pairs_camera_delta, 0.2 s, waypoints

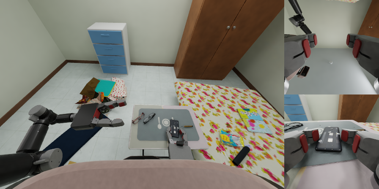R 278 292 814, 13 -51 85, 99 13 -7, 61. L -101 92 515, 99 -13 -11, -2 -73 68, 106. Base. Camera 829, 0 -65 -76

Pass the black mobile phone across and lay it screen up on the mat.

R: position x=+0 y=-2 z=+2 grip=-6 | L: position x=+0 y=+0 z=+0 rotation rx=+0.1 ry=+0.0 rz=+0.0 | base forward=+0 left=+0 turn_left=+0.0
